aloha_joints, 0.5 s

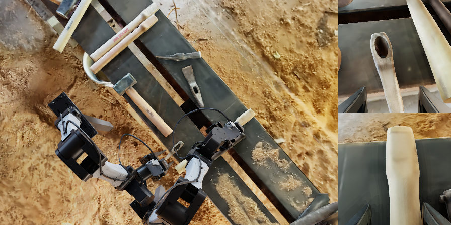R joints 15 112 45 26 14 11, 447 -168 19, 78 -3 -63, -4 -100 0, 47. L joints -85 118 53 -1 -62 -62, 184 -99 24, 90 -10 -43, -12 -99 -1, 50. Camera 234 -55 1362, 5 6 -100, 77 -64 0
[-1.475, 2.064, 0.928, -0.011, -1.083, -1.086, 0.51, 0.265, 1.956, 0.794, 0.458, 0.237, 0.196, 0.48]

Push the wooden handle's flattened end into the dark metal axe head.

[-1.474, 2.068, 0.929, -0.013, -1.098, -1.086, 0.00, 0.261, 1.958, 0.794, 0.463, 0.232, 0.191, 0.00]
